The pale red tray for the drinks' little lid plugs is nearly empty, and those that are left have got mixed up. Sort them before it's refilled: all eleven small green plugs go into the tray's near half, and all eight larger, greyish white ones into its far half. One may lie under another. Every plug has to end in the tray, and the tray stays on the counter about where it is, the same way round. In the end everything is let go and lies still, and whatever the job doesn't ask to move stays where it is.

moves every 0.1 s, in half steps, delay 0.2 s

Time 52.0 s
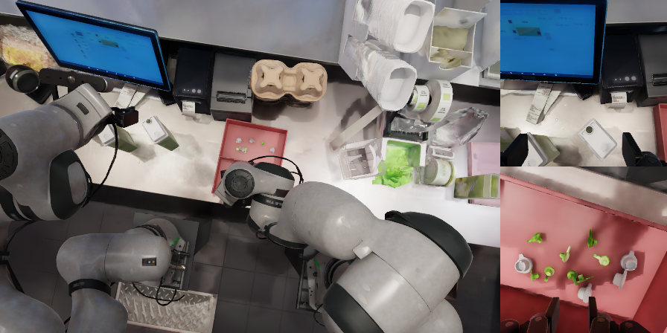C584 R492766277500598517400501491032e548611223 L418679308505588546598503483089e416630157

R482536513
R482530510
R483530512
R483530512
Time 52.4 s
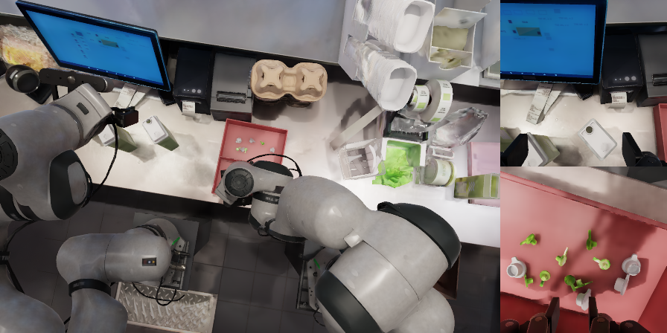C584 R491769277500599517400501491032e545613226 L418679308505588546598503483089e416630157

R482526510
R483522509
R483518509
R483516509
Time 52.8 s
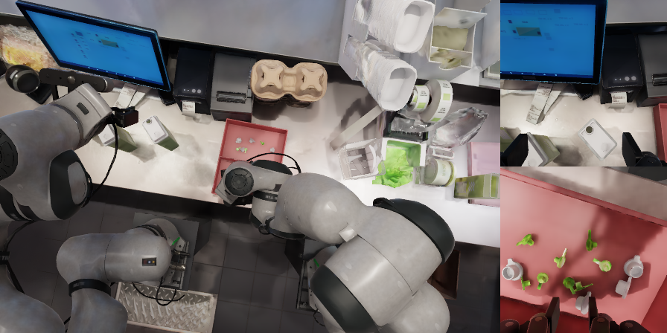C584 R491771278500599517400501491032e544615227 L418679308505588546598503483089e416630157

R485514508
R485514508
R487514507
R492510506
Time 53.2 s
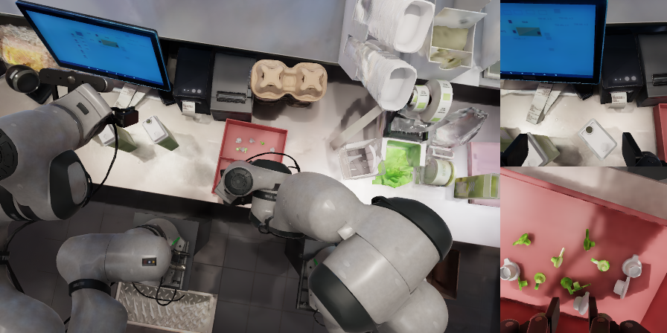C584 R490772278500599517400501492032e544615228 L418679308505588546598503483089e416630157

R494506503
hold
hold
R501496499
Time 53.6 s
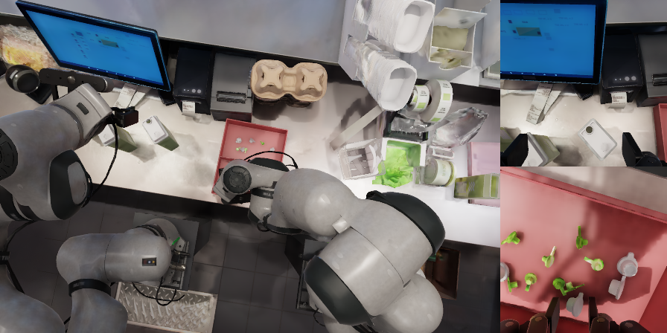C584 R489774279499599517400500493032e543617230 L418679308505588546598503483089e416630157

R501496499
R501496499
R501496499
R501496499
R501496499
R501496499
R501496499
R501496499500500500469
R501498499500500500469
R503498497500500500472
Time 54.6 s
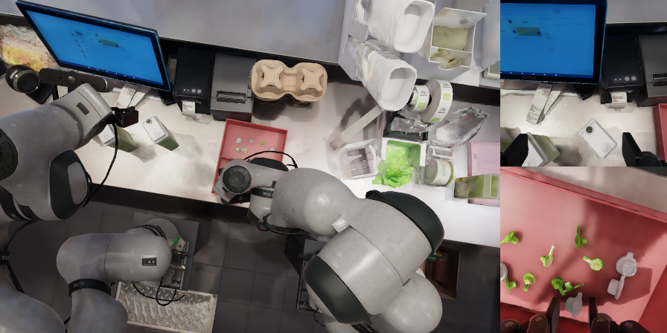C584 R489774279499599517400500493030e542617230 L418679308505588546598503483089e416630157

R503498497500500500482
R503498497500500500487
R503498497500500500487
R504500496500500500487
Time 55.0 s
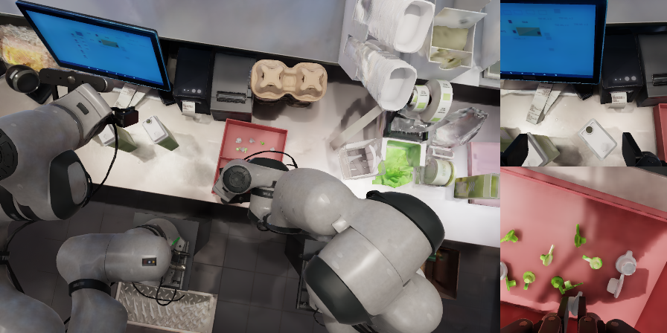C584 R489773279499599517400500493013e543617230 L418679308505588546598503483089e416630157

R504500496
hold
hold
hold
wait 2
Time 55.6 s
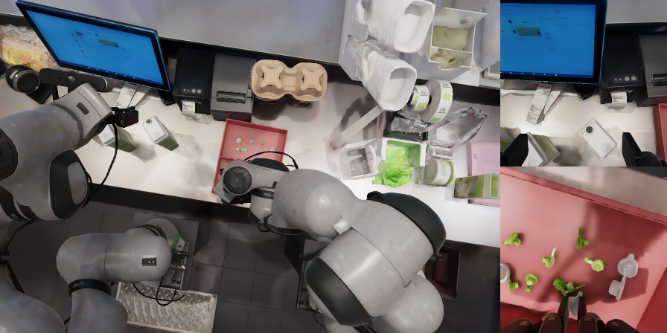C584 R489773279499599517400500493013e543616229 L418679308505588546598503483089e416630157

R501466496500502500490
R501432490
R507400487494512500490
R519382485491518497490
R544384503490522496490
R563396518487524496490
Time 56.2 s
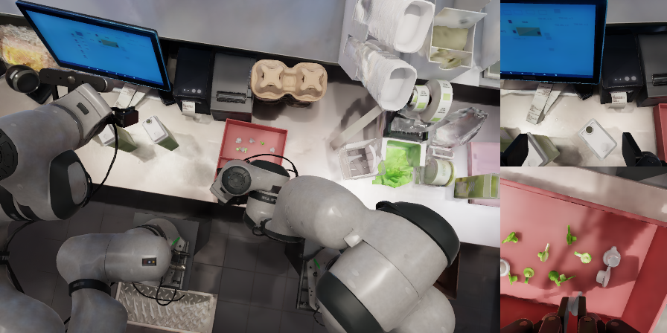C584 R487765278497599516400497497013e547613224 L418679308505588546598503483089e416630157

R577432537486522498490
R581464549484522499490
R562488539487516499490
R555520538484516499490
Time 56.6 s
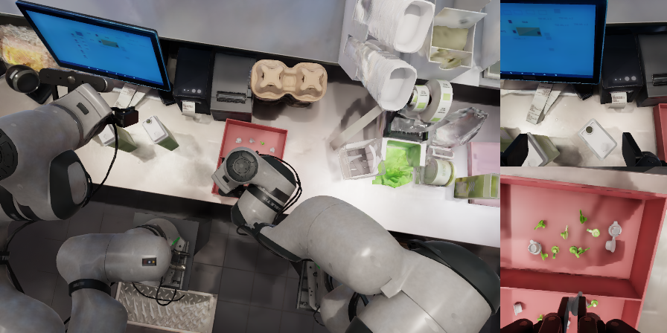C584 R494750282499599513401498512013e554606212 L418679308505588546598503483089e416630157

R545542540483516500490
R531544534484514502490
R516566529483514503490
R502576521483514503490
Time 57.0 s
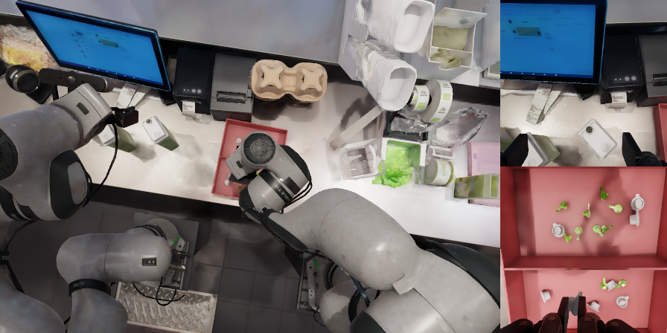C584 R505751288501600510402499522013e556606213 L418679308505588546598503483089e416630157

R493580519485514505490
R486564517487512505490
R482558516490510505490
R483550515493506504490
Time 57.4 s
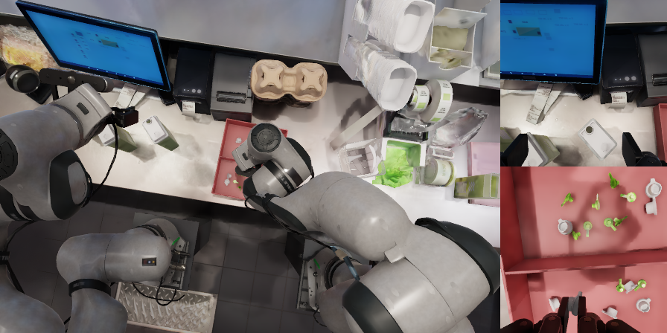C584 R509759290502600504404501529013e555609221 L418679308505588546598503483089e416630157

R485548513494506503490
R486544512496504502490
R486540512
R486538512
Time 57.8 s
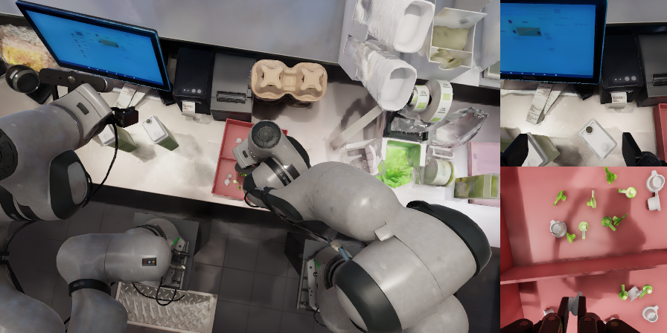C584 R508765290501600501405500532013e553612227 L418679308505588546598503483089e416630157

R486536512
R485534510497502503490
R485534510
R485528510
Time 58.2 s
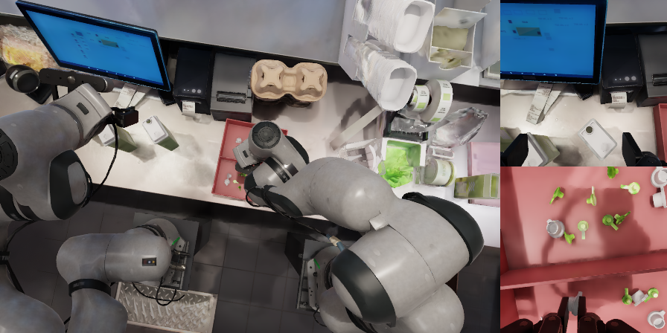C584 R508768291501600501406500533013e553614230 L418679308505588546598503483089e416630157

R486522512
R486518512
R488514510
R488514510
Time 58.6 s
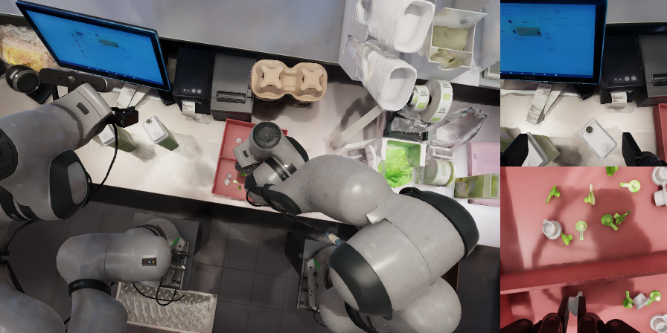C584 R508770291500600501406500534013e552615232 L418679308505588546598503483089e416630157

R489514509
R487514507
R492512506
R494506503
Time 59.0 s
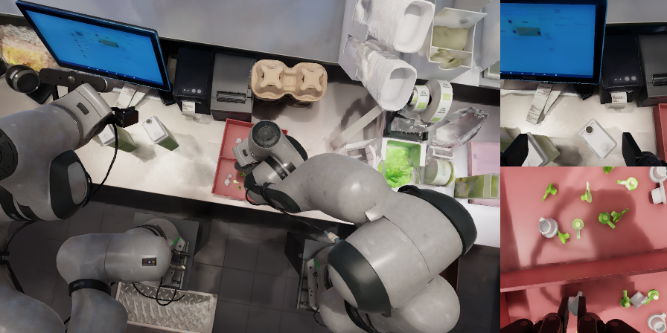C584 R507771291500600500406499534013e552615233 L418679308505588546598503483089e416630157

hold
hold
R503496497
R503496497
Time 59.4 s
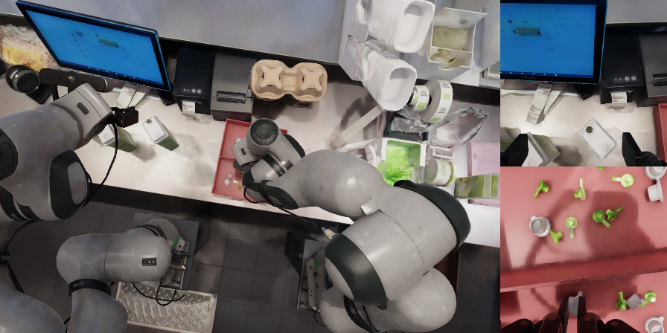C584 R506773292499600500406499534013e551617235 L418679308505588546598503483089e416630157

R503496497
R503496497
R503496497
R503496497
R503496497
R503496497
R503496497500500497514
R503494497500500497509
R503478497499500499508
R504462496
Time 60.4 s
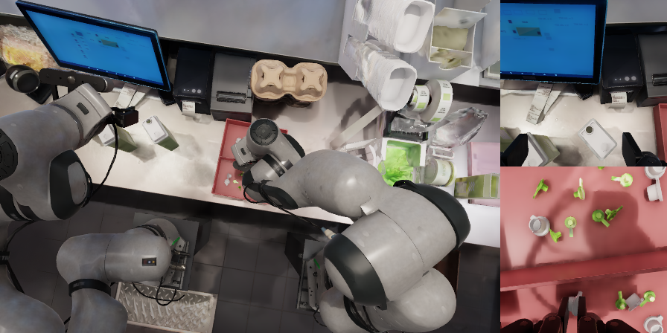C584 R506772292499600500406499534017e551616234 L418679308505588546598503483089e416630157

R501456499497512503500
R497454500495524506500
R497466497490536510500
R498478496489544512500
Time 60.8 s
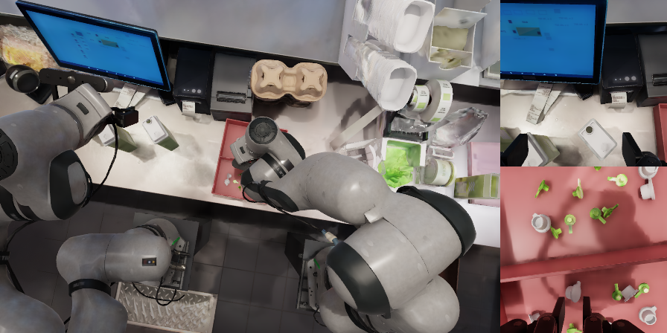C584 R506768293500600501407499536021e552615232 L418679308505588546598503483089e416630157

R498488496488548513500
R497492497488550513500
R496492496488550513500
R494492497489550514500
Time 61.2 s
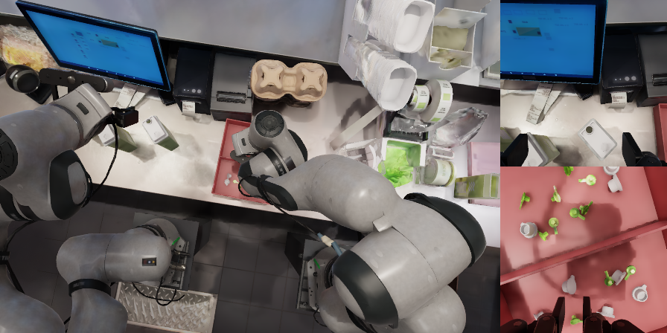C584 R505764294494600498416496554021e553613229 L418679308505588546598503483089e416630157

R491490497489550514500
R493490499489550514500
R492490500489550514500
R493490502489550514500
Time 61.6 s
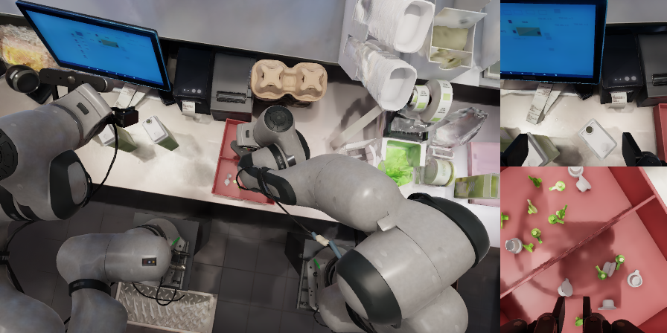C584 R505763294488599496432495573021e554613229 L418679308505588546598503483089e416630157

R493492502491550516500
R493492502491552516500
R494492503491552516500
R495492506492552514500
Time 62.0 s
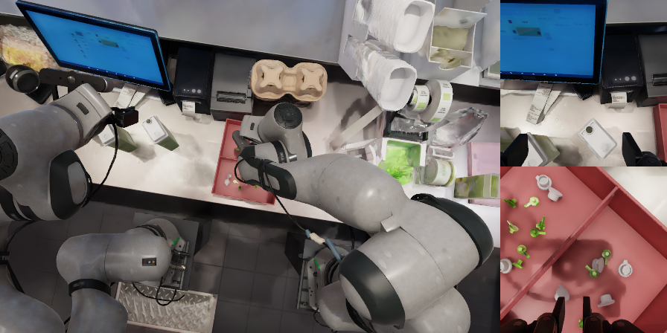C584 R504762295480598494452496588021e555613229 L418679308505588546598503483089e416630157

R493490507493552513500
R493490507495552514500
R493492507495552514500
R496492507493552513500
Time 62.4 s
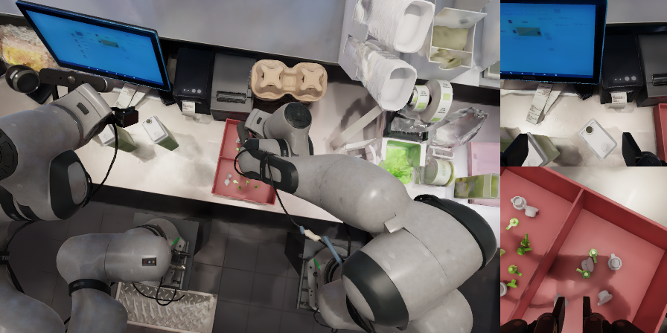C584 R502761296472596496479498598021e556612229 L418679308505588546598503483089e416630157

R500494506496536510500
R502496504497522506500
R503498503499512504500
R501498501500508503500
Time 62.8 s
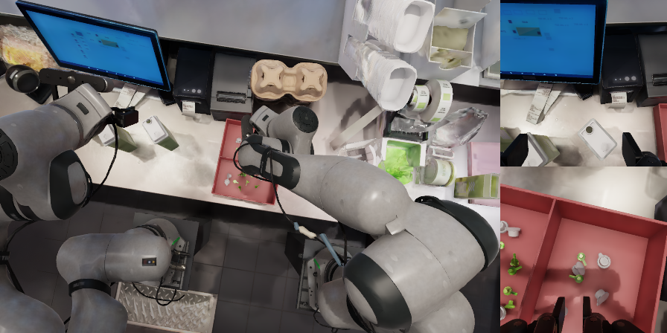C584 R501760296467594499497501600021e557612228 L418679308505588546598503483089e416630157

R500498500502506504500
R500498500502506504500
hold
hold
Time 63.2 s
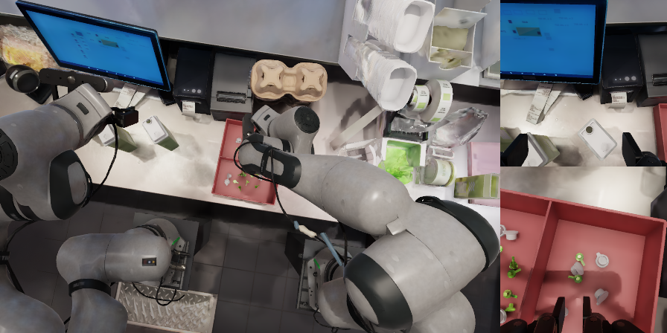C584 R501760296466594499501501600021e557612228 L418679308505588546598503483089e416630157

hold
hold
hold
hold
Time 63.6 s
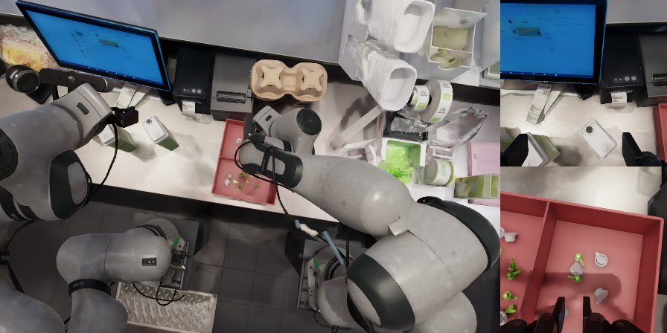C584 R502760297465594500502501600021e557612228 L418679308505588546598503483089e416630157

hold
R496506502498500493500
R490510502497500486500
R486516503497502480500
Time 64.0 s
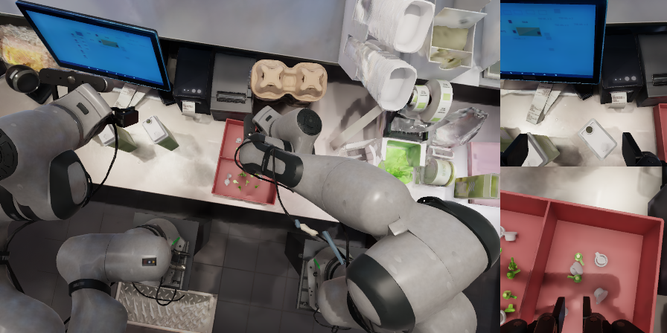C584 R502760297465594500502500600021e557612228 L418679308505588546598503483089e416630157

R479520505497504477500
R475524506495504476500
R473530511494506475500
R475536512492506471500
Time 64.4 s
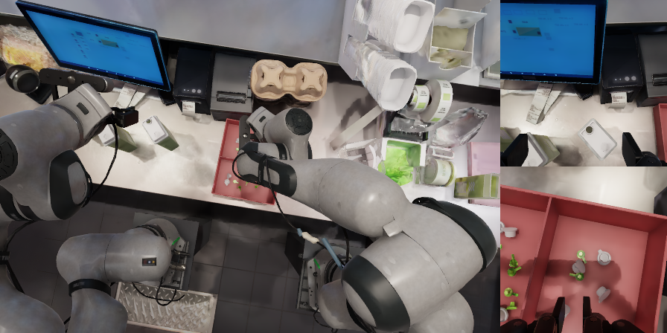C584 R501761296473596500501501600021e555612228 L418679308505588546598503483089e416630157

R481542512491506469500
R485548513489506468500
R489550512491506469500
R495546514492506473500
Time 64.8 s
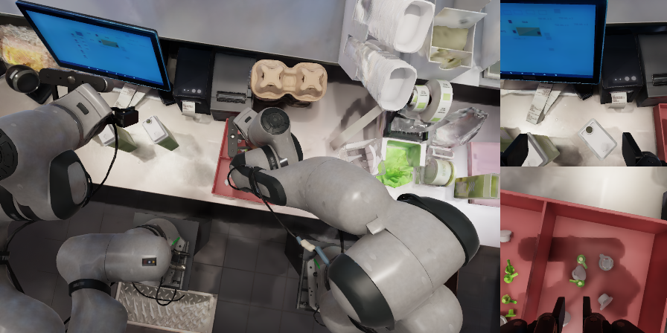C584 R498763296485599498502502600021e551614229 L418679308505588546598503483089e416630157

R498544514495506479500
R503540514497504486500
R507538513497504489500
R509536511498502490500
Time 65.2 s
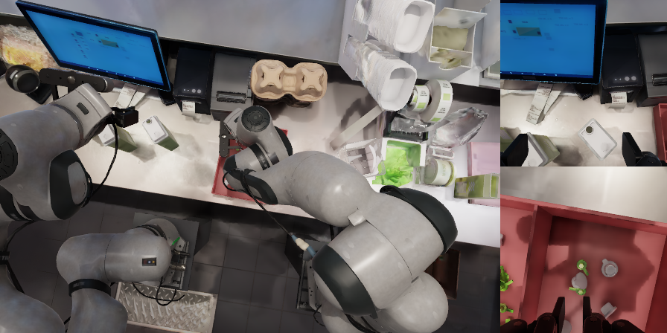C584 R496768295494600496504504600021e546617233 L418679308505588546598503483089e416630157

R507534513498502490500
R505532513500502492500
R502528513500504492500
R502522513501504493500
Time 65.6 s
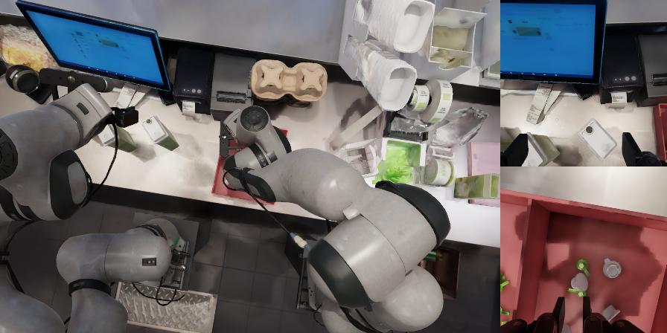C584 R497771295495600495504506600021e545618234 L418679308505588546598503483089e416630157

R502520516501502493500
R502518516501502493500
R502516516501502493500
R503518514501502493500
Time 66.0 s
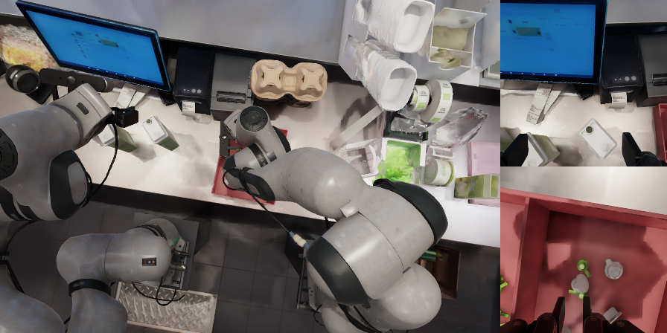C584 R497771295495600494504506600021e544619235 L418679308505588546598503483089e416630157

R502516510501502493500
R500512506
R500506503
hold
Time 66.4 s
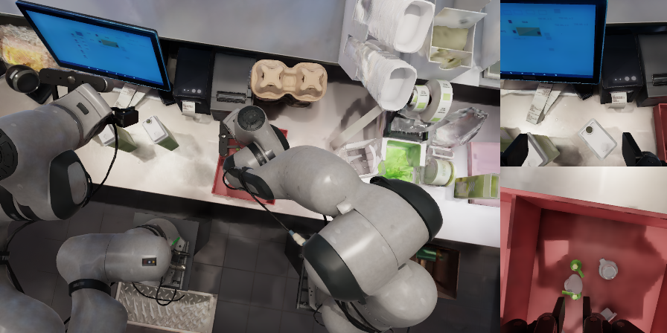C584 R497773297498600495504505600021e543620236 L418679308505588546598503483089e416630157

hold
R503496497
R503496497
R501496496
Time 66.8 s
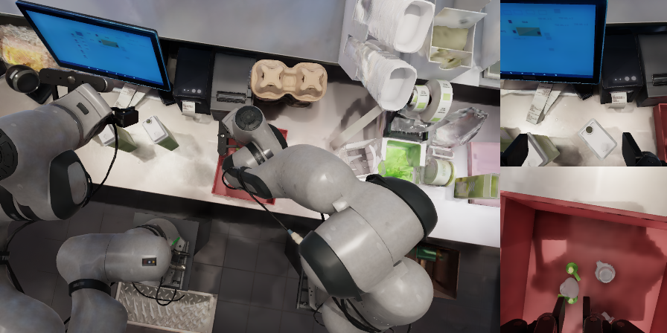C584 R497774297499600495505505600021e542621237 L418679308505588546598503483089e416630157

R503496497
R501496499
R501496499
R501496499
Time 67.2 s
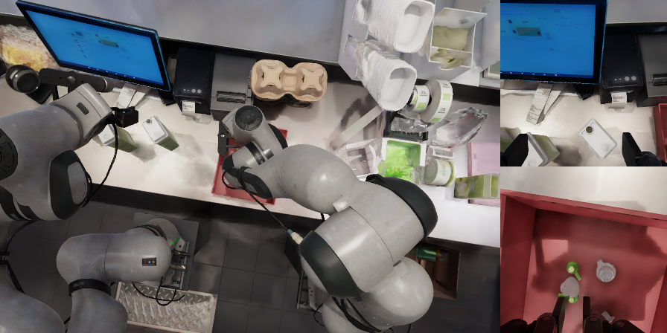C584 R497774297499600495505505600021e542621237 L418679308505588546598503483089e416630157

R499496499500500500479
R496498499500500500479
R496498499500500500483
R496498499500500500492
hold
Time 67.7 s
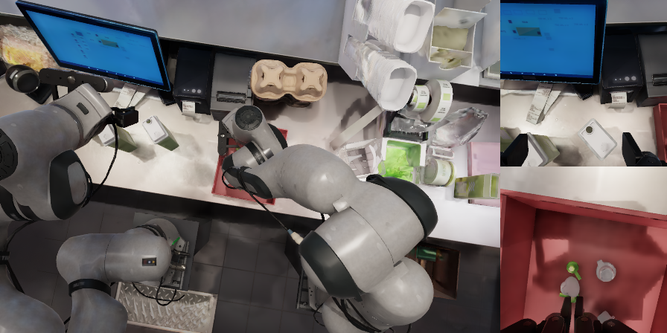C584 R497774297499600495505505600006e542621237 L418679308505588546598503483089e416630157

hold
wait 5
R501462501
R503424503
R508396488
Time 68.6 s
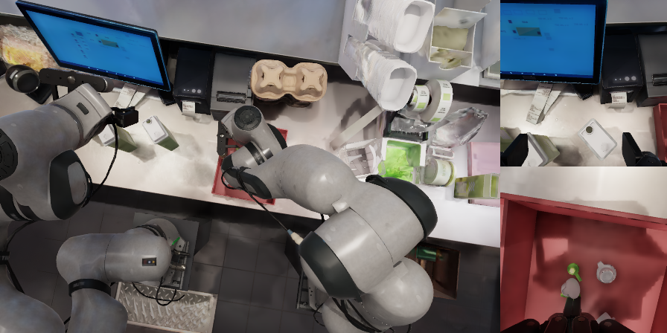C584 R496774297499600495505505600004e543620236 L418679308505588546598503483089e416630157

R516382471500500503497
R528404441
R541432415497502503497
R541462412
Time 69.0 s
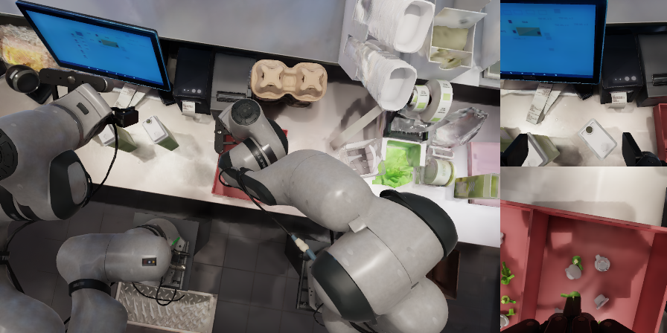C584 R496760297500600495504505600004e546615229 L418679308505588546598503483089e416630157

R544482407496502504497
R544492404496502504497
R540498414497502506497
R537506414500502506497
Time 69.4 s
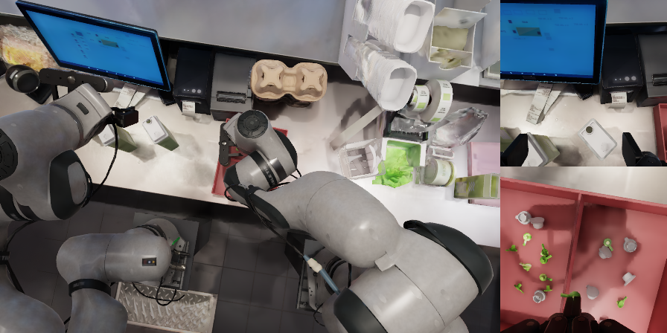C584 R501754285501600494504506600004e552609218 L418679308505588546598503483089e416630157

R536512415502502507497
R532516425502502507497
R528534430502500507497
R522546441503500508497
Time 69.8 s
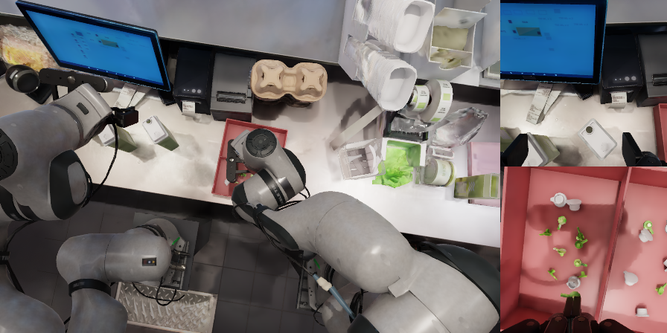C584 R506755273502600491505509599004e555606211 L418679308505588546598503483089e416630157

R517554450503500508497
R509540467503500508497
R502542483502498507497
R496542496502498507497
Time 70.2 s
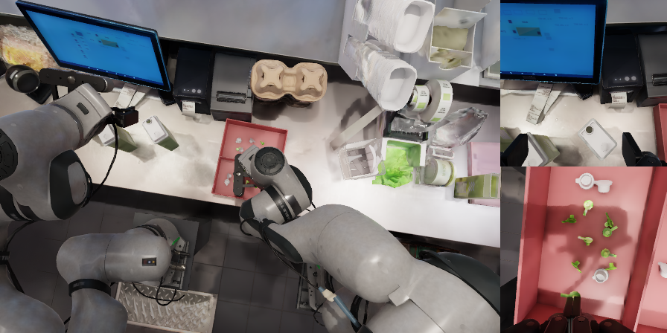C584 R511761262501600491506509599004e556606209 L418679308505588546598503483089e416630157

R492546500502498507497
R492546500502498507497
R492542500502498507497
R493538502503498506497
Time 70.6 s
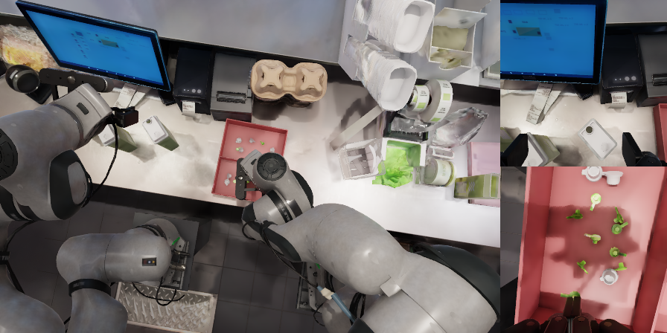C584 R511765261501600491506509599004e554606211 L418679308505588546598503483089e416630157

R492534503503498506497
R492532503503498506497
R493530504
R493526504
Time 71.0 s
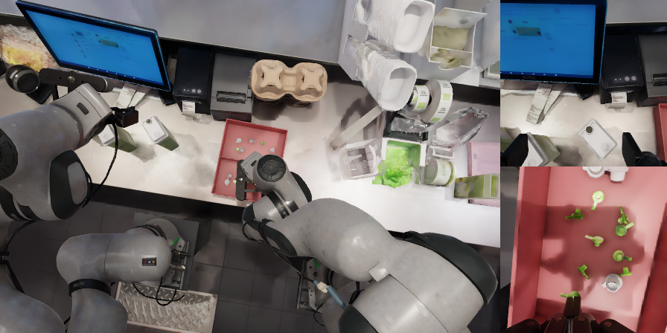C584 R511769261501600491506509599003e552608215 L418679308505588546598503483089e416630157

R495520506
R493516507
R493512507
R493510507
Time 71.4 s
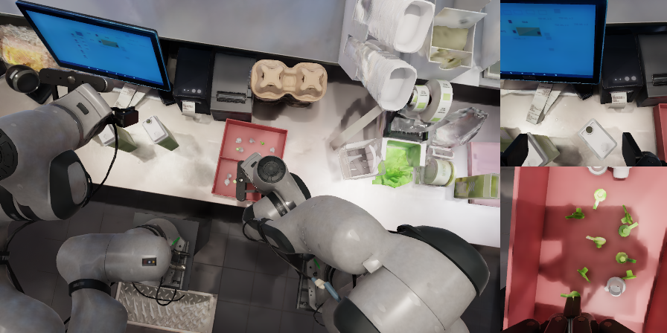C584 R511771260500600490506510599003e551609217 L418679308505588546598503483089e416630157

R493510507
R495510506
R497508503
R499504501
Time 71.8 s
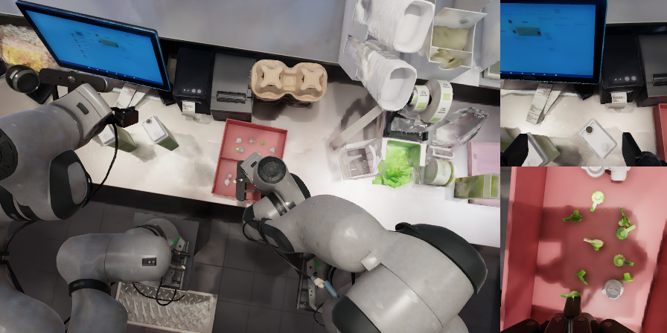C584 R510772261499600492505508600003e550609218 L418679308505588546598503483089e416630157

hold
hold
hold
hold
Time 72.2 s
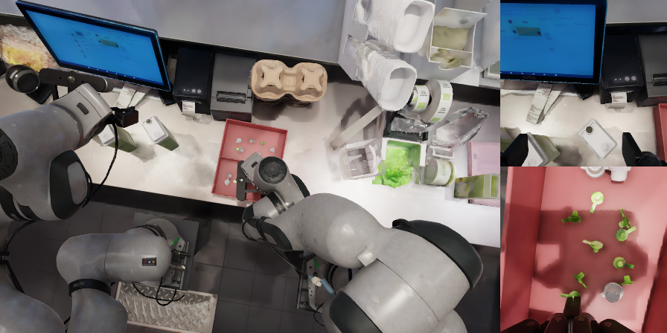C584 R510773261498600492505508600004e550610219 L418679308505588546598503483089e416630157

R500496500500500500528
R500496500500500500528
R500478503500500500526
R500462503500500500516
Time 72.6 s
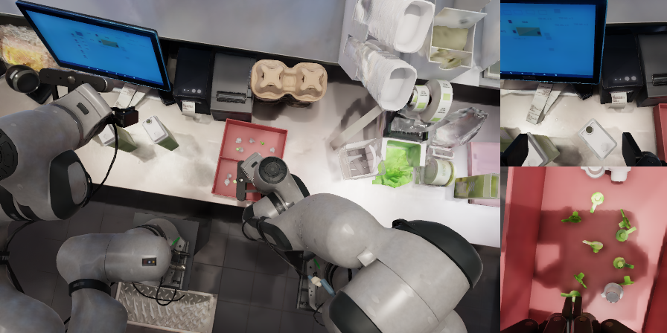C584 R510773261498600492505508600010e550610219 L418679308505588546598503483089e416630157

R489446503501488501508
R479436502504476501500
R466442501507464501500
R460452498509458503500
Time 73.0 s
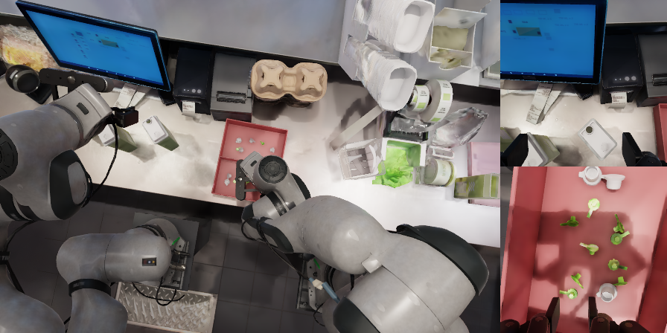C584 R509769263497600493502507600031e551608217 L418679308505588546598503483089e416630157

R459464497510454501500
R459474500511450500500
R458482504511450500500
R455486507513450501500
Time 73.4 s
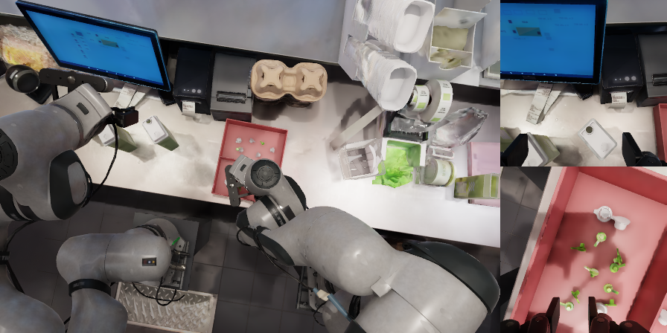C584 R501763263495600498482501598031e552607211 L418679308505588546598503483089e416630157

R452488510514450502500
R451492511514448502500
R448496511513448504500
R447500513513448504500
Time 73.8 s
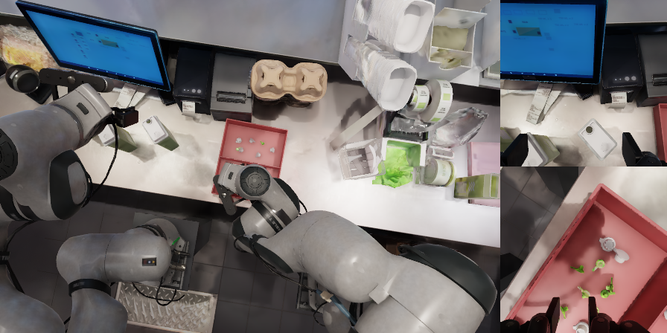C584 R494760263493600502458495591031e552607210 L418679308505588546598503483089e416630157

R449504513513452504500
R454506511511458502500
R461506510509464503500
R473508508506476500500
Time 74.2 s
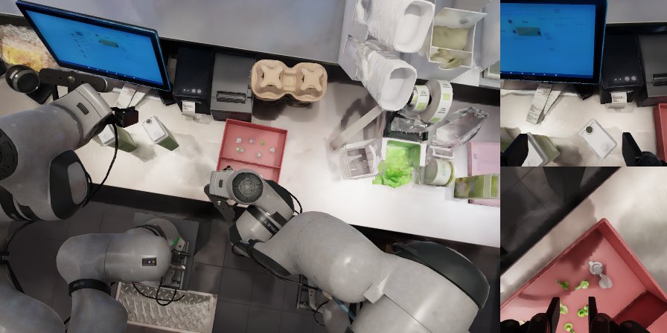C584 R486759264489599507437488577031e550607211 L418679308505588546598503483089e416630157

R478506506506480500500
R480506506506480500500
R479506508504480501500
R479506508504480501500
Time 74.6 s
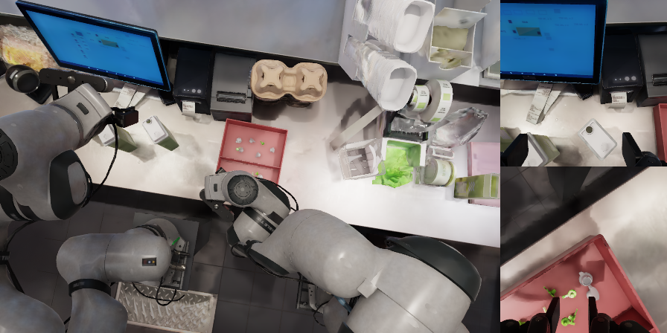C584 R482759265487599509428485568031e549608213 L418679308505588546598503483089e416630157

R478506506504480501500
R482506508504482501500
R487508507503488500500
R493508507503492500500
